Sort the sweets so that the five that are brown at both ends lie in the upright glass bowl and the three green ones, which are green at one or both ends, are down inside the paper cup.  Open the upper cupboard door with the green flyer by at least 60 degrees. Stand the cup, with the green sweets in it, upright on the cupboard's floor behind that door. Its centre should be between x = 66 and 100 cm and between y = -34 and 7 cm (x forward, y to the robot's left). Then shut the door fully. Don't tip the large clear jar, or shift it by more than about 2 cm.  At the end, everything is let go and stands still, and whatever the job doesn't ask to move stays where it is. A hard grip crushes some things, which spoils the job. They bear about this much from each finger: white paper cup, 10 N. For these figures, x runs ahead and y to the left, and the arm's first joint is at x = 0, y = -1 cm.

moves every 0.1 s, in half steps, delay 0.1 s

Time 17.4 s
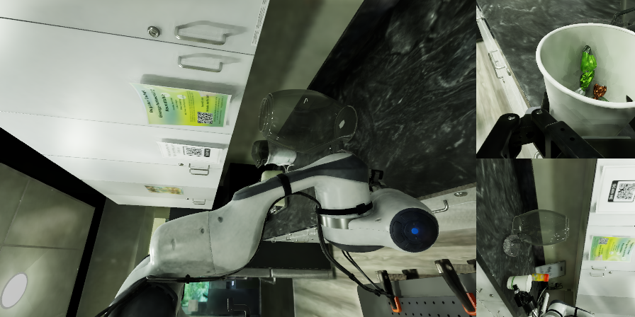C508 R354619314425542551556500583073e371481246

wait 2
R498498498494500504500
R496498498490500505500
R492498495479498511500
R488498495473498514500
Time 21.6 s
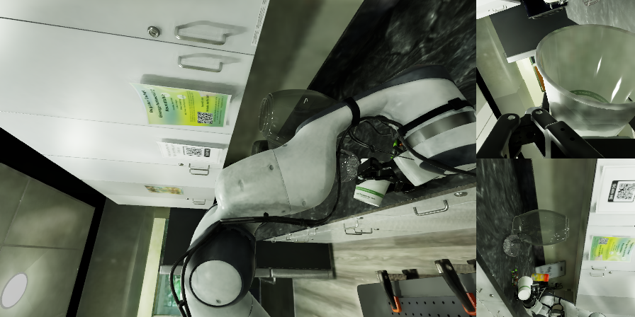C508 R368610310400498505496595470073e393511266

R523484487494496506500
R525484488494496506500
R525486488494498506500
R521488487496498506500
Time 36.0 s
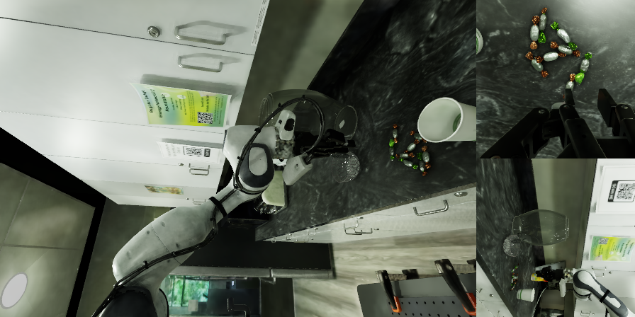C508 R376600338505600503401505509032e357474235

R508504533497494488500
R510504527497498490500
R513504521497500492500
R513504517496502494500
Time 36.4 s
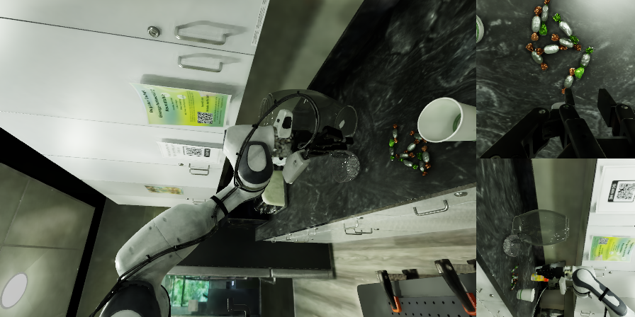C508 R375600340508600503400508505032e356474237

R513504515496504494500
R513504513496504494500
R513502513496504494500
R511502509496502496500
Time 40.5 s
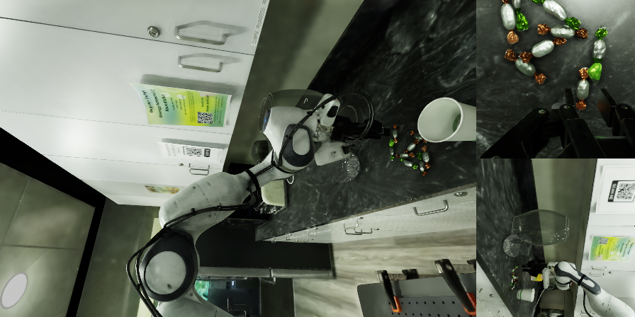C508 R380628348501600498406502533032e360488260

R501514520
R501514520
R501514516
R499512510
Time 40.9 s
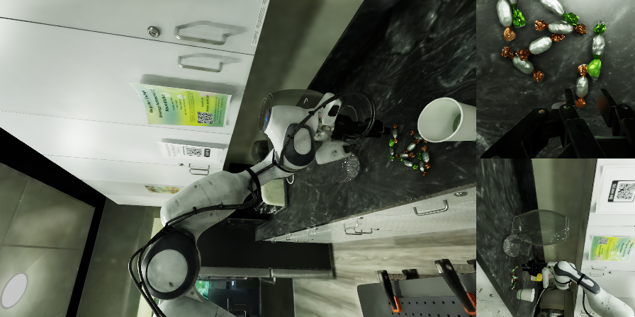C508 R380628350500600499406500534032e360489261

R500506506
hold
hold
R500496498
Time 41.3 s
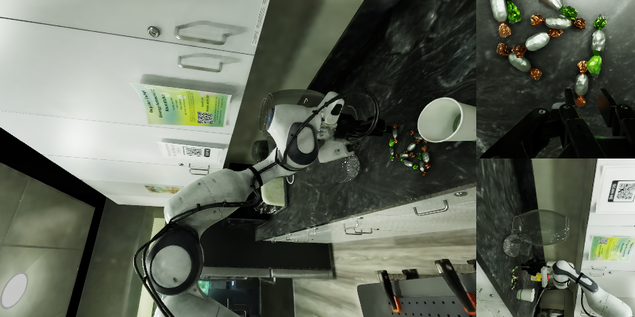C508 R380630351500600500406500535032e361490262

R500496496
R498498496
R498498496
R498498496
R498498496
R498498496
R498498496
R498498496
R500498496
R500498496
R500498496
R500498496
R500498496
R500498496
R498512496
R498526494
R498536496
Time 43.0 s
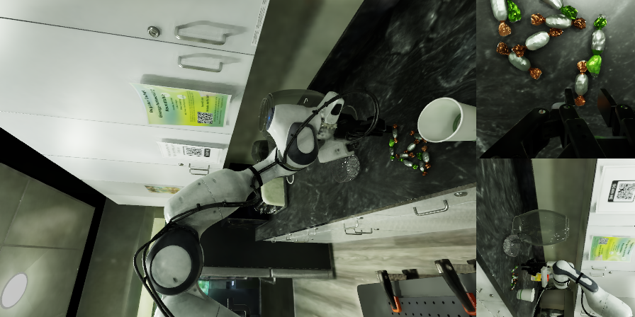C508 R380630350500600499406500534032e361490262

R498542500
R500544506
R499542508
R499536510
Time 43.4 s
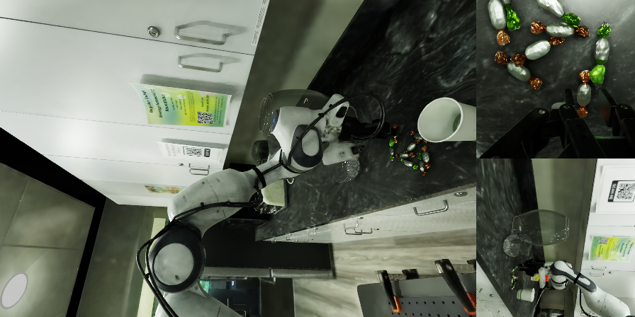C508 R380634349500600499406500535032e361491263

R501530512
R501526512
R501526512
R501522514
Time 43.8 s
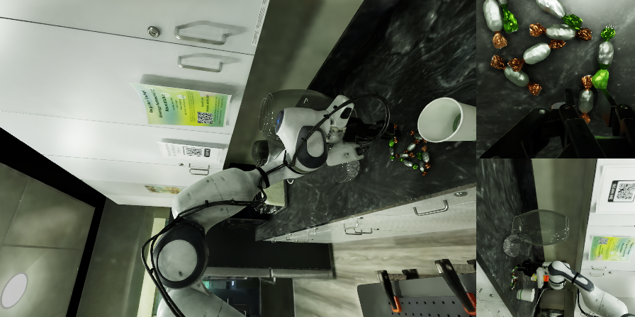C508 R380637349500600499406500534032e361493264

R501520514
R501516514502500500467
R501514514502500500467
R501514514502500500470
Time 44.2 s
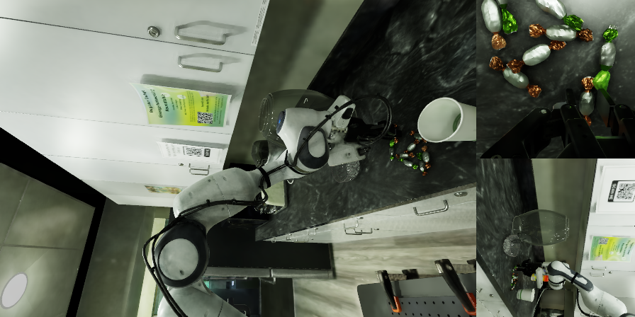C508 R379637349500600499406500535019e361493265

R501514512502500500480
R501512512500500500486
R501512508500500500486
R501512508500500500486
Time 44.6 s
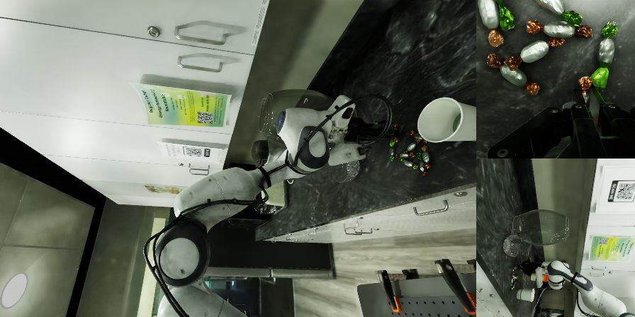C508 R379637350500600500406500534013e361493265

R502512504
R502512502
R500512502
R500512500
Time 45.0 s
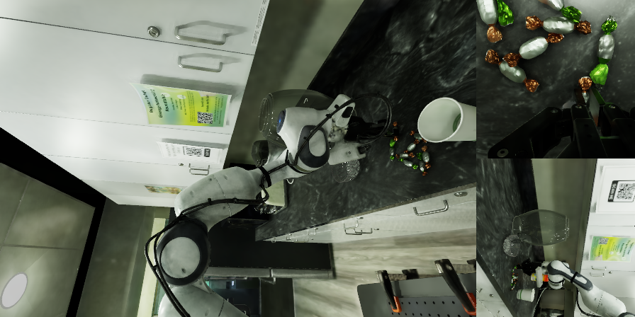C508 R380637350500600500406500534013e361493265

R500490500
R500470498
R500440498
R500412498
R499416492
R499430488
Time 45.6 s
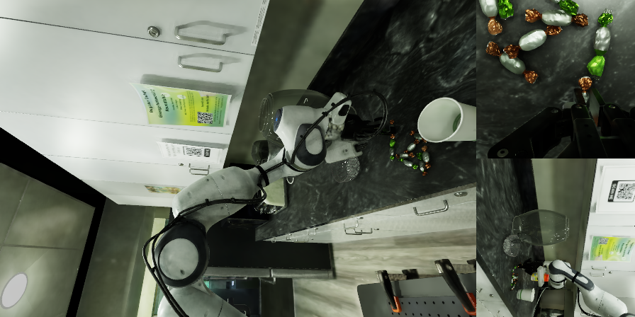C508 R380632352500600501406499534013e361492264

R499452482
R499468480
R499476478
R499476478
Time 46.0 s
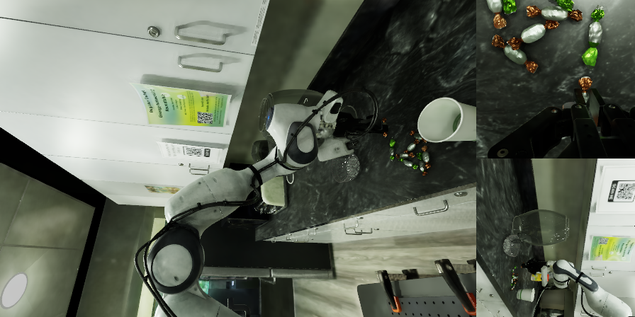C508 R380629353499600501406499534013e361490262

R501476482
R501480484
R503488486
R503496490
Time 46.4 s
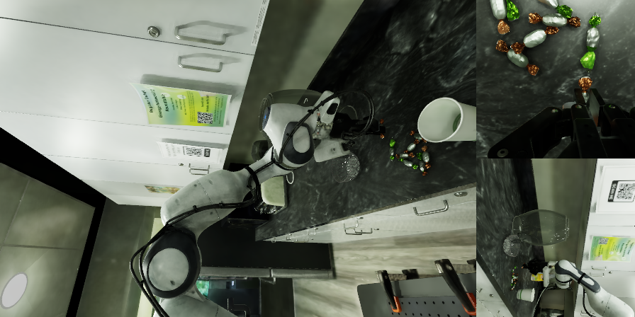C508 R379626351499600500406499534013e360489260

R504502494
R504504498
R502504502
R502502504
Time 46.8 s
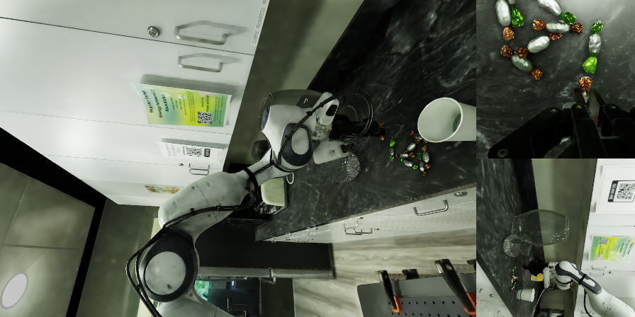C508 R380626350499600499406500534013e360488259

R500502506
R500502506
R500502506
R500502506
R500502506
R502502506
R502502506
R502502506
R502502506
R500502506
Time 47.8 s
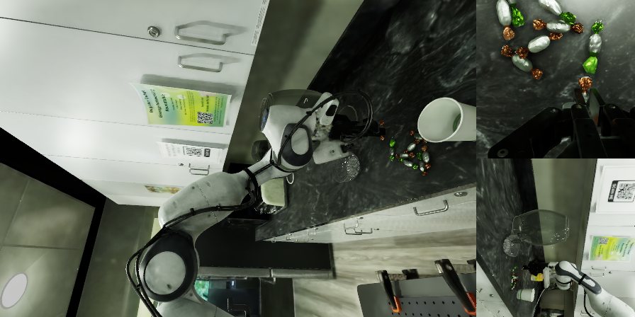C508 R380626350500600500406500534013e360488259

R500502504
R500502504
R502502504
R482498501
R462492500500504500490
R434484496
R414476493500506500490
R417472489500506500490
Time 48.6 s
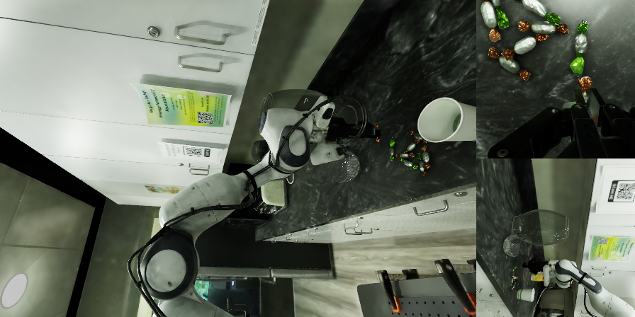C508 R372626351500600500407500536013e357488259

R415466481500506500490
R416462473498508500490
R416462467498508502490
R412464462496506502490
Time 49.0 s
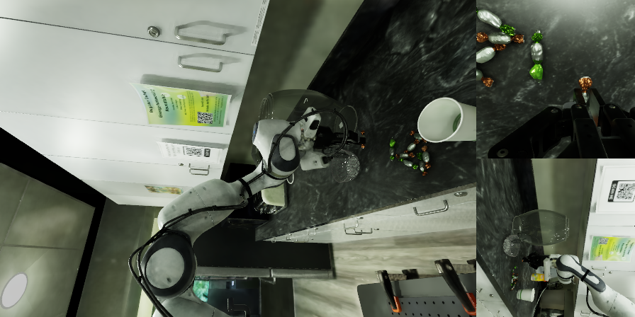C508 R359623353501600502408500540013e353486258

R408466460496506502490
R408470460496506502490
R406476462496504502490
R406482462496504502490
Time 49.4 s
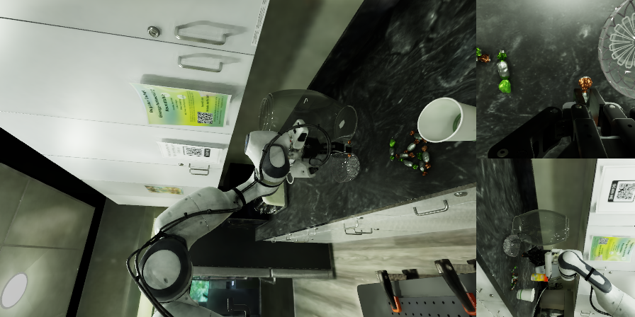C508 R345620352501600502409500542013e348485256

R410486462496504502490
R420508463
R428530463
R452532469
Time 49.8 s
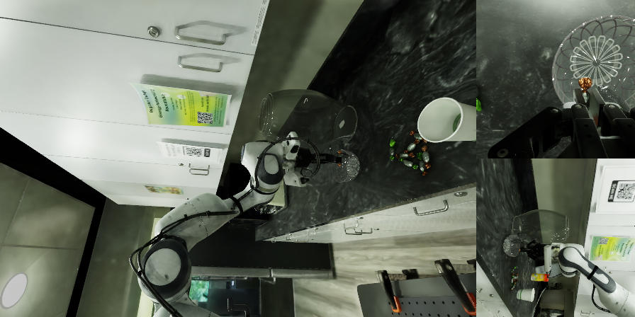C508 R331620350500600501410500544013e345485255

R467548478
R477560484
R483560487
R483556487
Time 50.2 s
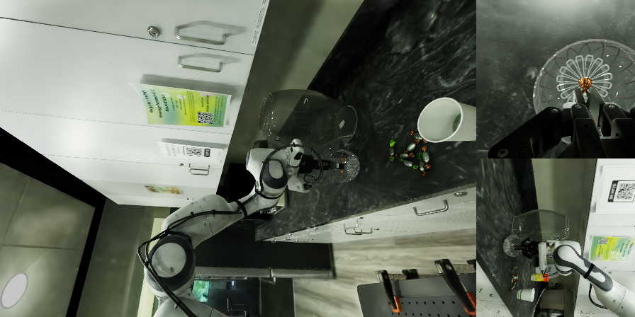C508 R327628348501600501410500544013e342487258

R487536489
R490516493
R492502495498500502514
R494496496498500502507
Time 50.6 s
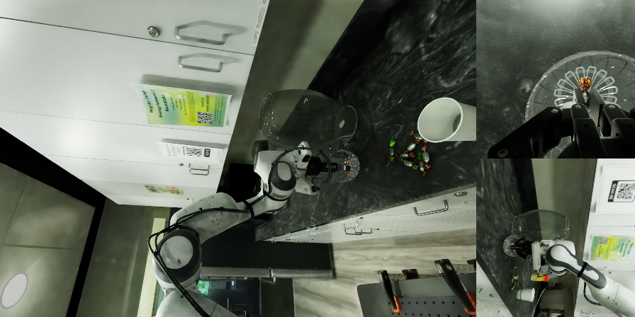C508 R326633347501600500410501544013e341489261

R494496496498500502507
R494496496
R496496494
R498496496
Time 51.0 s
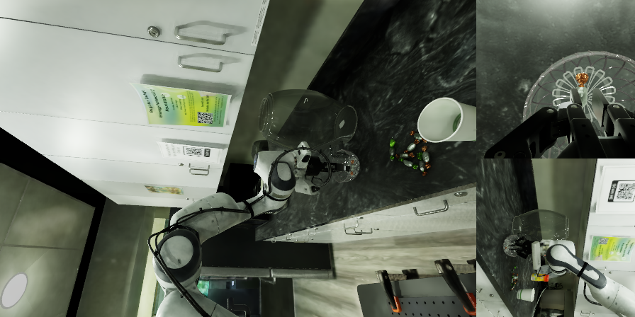C508 R325632347500600500410500544020e341489261

R502498496
R502498496
R502498496
R500496496
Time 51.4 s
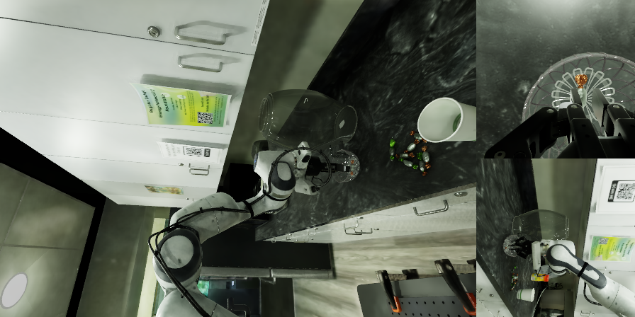C508 R325633347500600500410500544020e342489261

R504476496
R508456497
R528428494502496500500
R545406491502492500500
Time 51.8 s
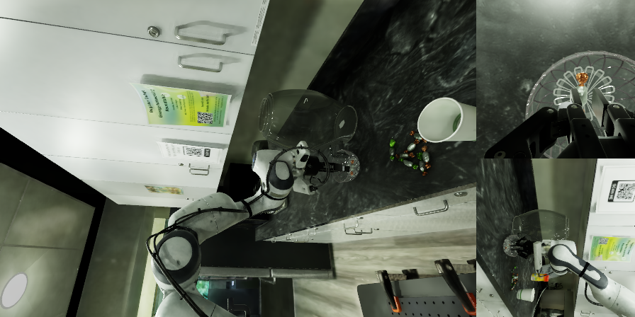C508 R326629347500600499411500545020e343487259

R571424485502486500500
R590450476500480500500
R596478468500476500500
R598498466500474500511
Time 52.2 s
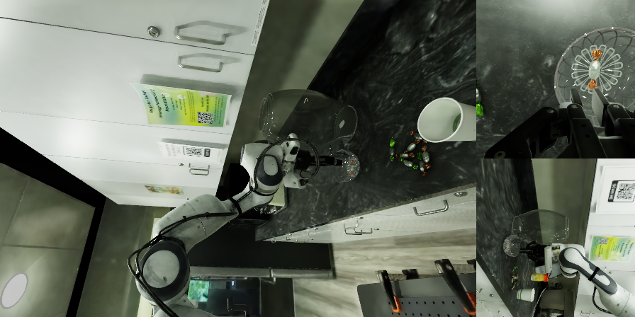C508 R337618347500600500408500540020e347483253

R596506466500474500511
R592508470502474500509
R592508474502476500500
R594508476504478500500
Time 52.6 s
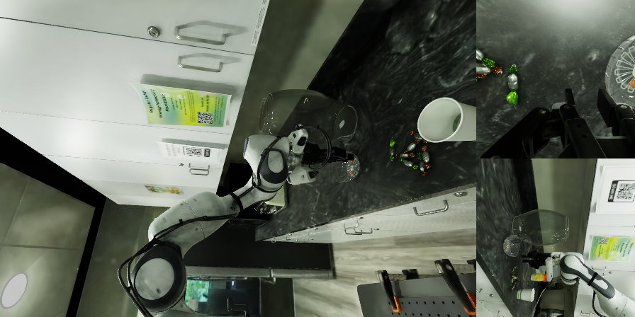C508 R352619344500600497405501530031e352482252

R591508480506478500500
R563506484506484500500
R553514485506486500500
R543518487506486500500
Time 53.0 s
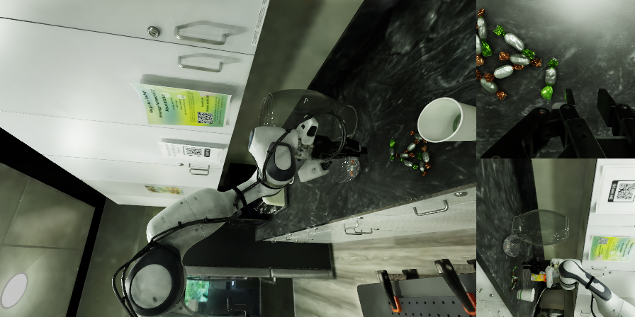C508 R364621342500600497403501524031e356482252

R541522489506486500500
R541524491506488500500
R536524494506490500500
R524528498506492500500
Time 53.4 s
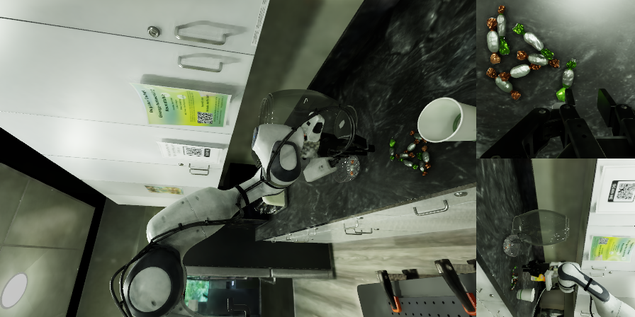C508 R370622340500600497402501520031e357482252

R514530499506492500500
R508532501506494500500
R506534500506494500500
R508532501504494500500
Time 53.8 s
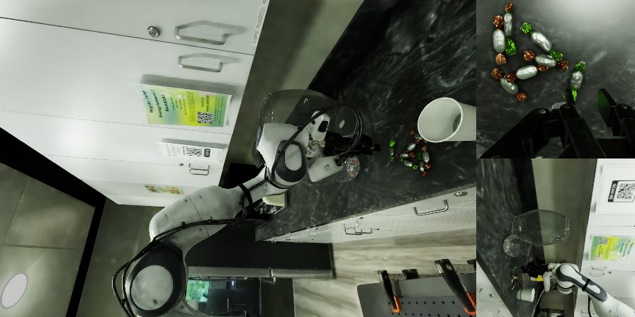C508 R371625340501600498402501518031e358483253

R508532501504494500500
R508524503506496500500
R508518505506496500500
R508514505506496500500
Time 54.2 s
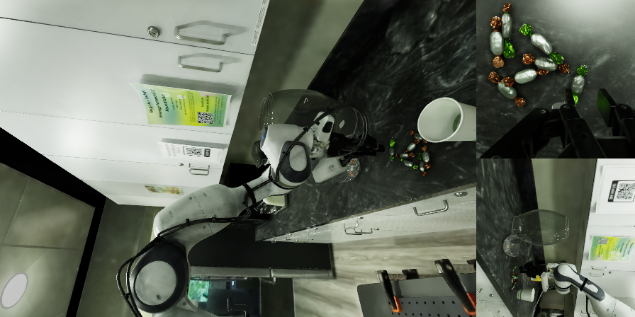C508 R371628340501600497402501518031e358484254

R508512505506496500500
R508510505506496500500
R508510505506496500500
R504510500
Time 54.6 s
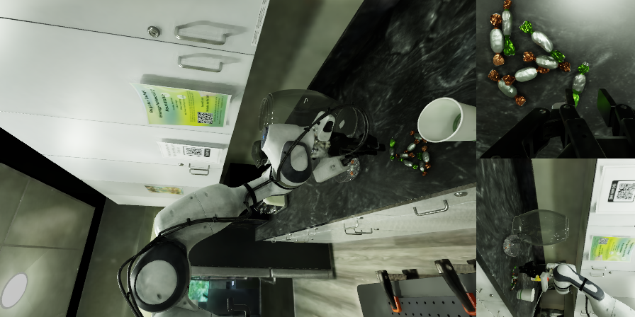C508 R372628340501600499401501517031e358484255

R502508498
R498504498
hold
R496498500
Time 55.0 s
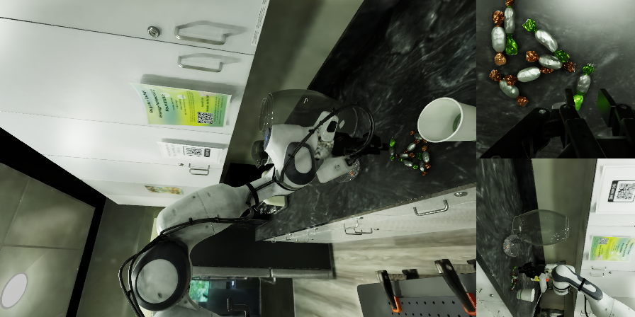C508 R372629340500600500401500516031e358485255

R496498500
hold
hold
hold
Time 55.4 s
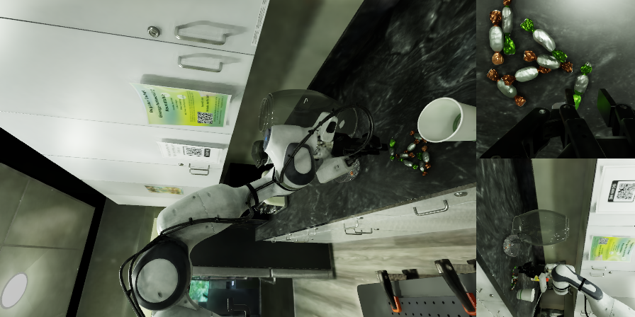C508 R372629340500600500401500516031e358485255

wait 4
R498512498
R498526496
R498536496
R498542498
R498542502
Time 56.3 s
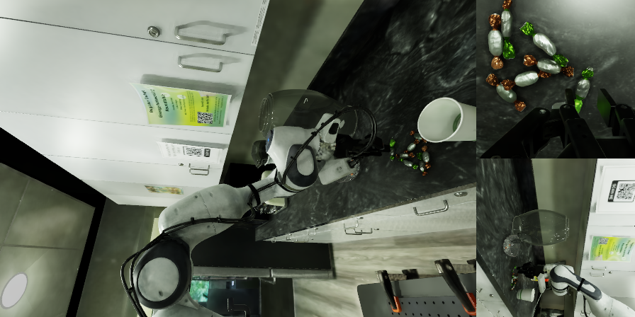C508 R372632339501600500401500516031e358485257

R498538504
R498530506
R497524508
R497520508
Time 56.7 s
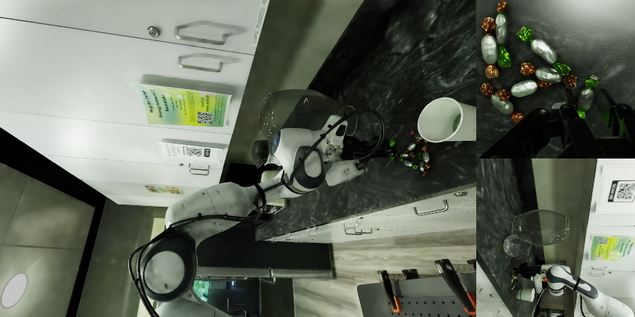C508 R372637338501600500401501516031e358487259

R497518510
R497516510
R497512510
R497510510500500502468
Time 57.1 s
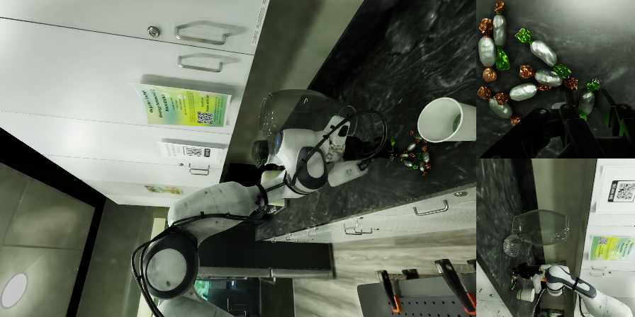C508 R372638338501600500401501516031e358488260

R497508510500500502468
R497508512500500502471
R497508512500498502481
R499508510500498502486
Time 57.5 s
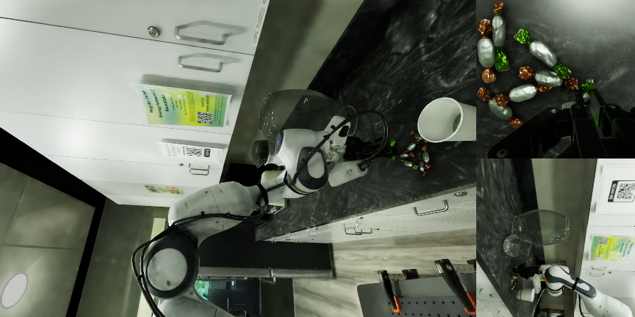C508 R372638338500600500401500517014e358488260

R499508510498498502486
R500508506498500502486
R500508504
R500508498
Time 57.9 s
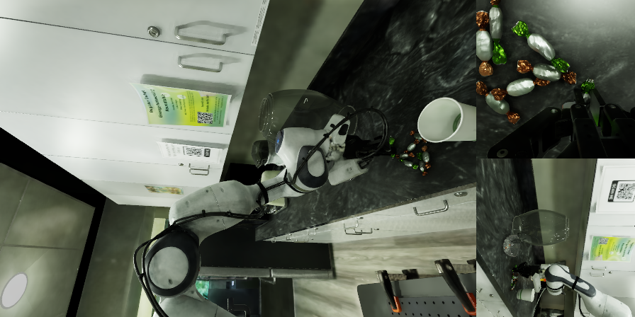C508 R372638340500600501401500516014e358489260

R500508496
R500508494
R500486494
R500464494
R500436494
R501410492
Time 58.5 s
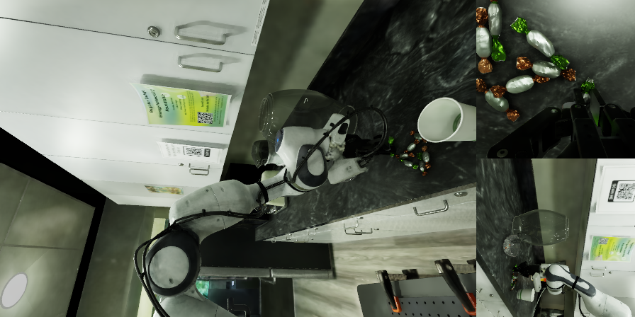C508 R372637341500600501401500516014e358488259

R501416488
R501436484
R501460480
R501478478
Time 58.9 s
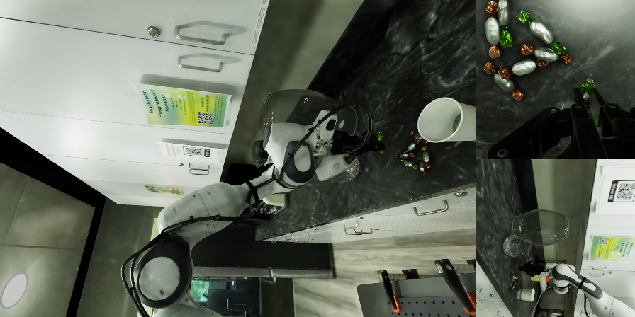C508 R371628342499600501401499516014e358485256

R502484476
R502486476
R501484480
R501484484
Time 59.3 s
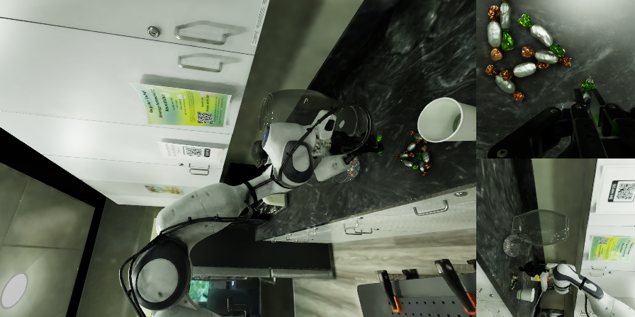C508 R371628341499600500401499516014e358484255

R501488488
R500494494
hold
hold
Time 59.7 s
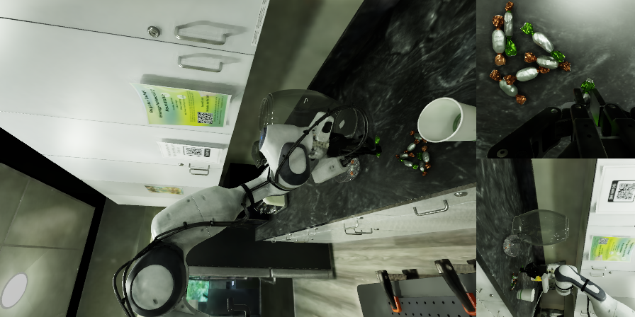C508 R371626339499600499401499517014e358483253

R502504502
R502504504
R502504504
R502504504
